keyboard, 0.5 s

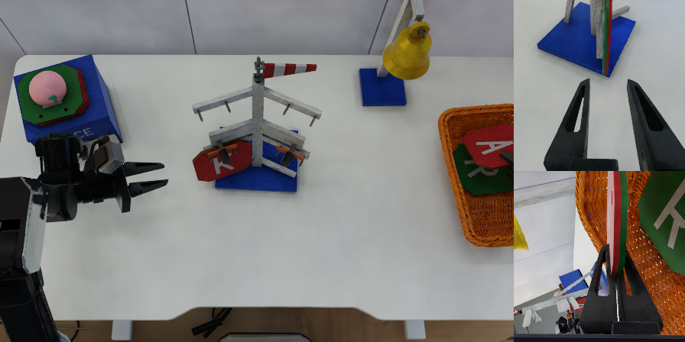R 478 924 387, -43 47 77, 19 88 -44, 6. L -186 926 355, 91 29 29, 34 -13 -93, 33. Camera 1035, 0 93 36, 100 0 0

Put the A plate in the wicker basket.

R> a1 f27 x6
